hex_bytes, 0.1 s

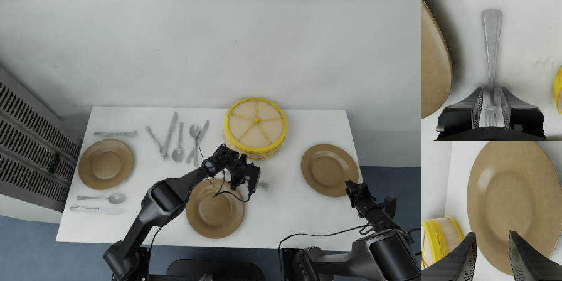R 485 888 233, -11 57 81, 25 81 -54, 28. L 116 971 295, 35 94 -5, 35 -8 93, 24. Camera 990, -2 90 43, 100 2 0

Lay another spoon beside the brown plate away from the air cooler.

7CF7A985B7FC7B872BB767F58017E0800800800BEF
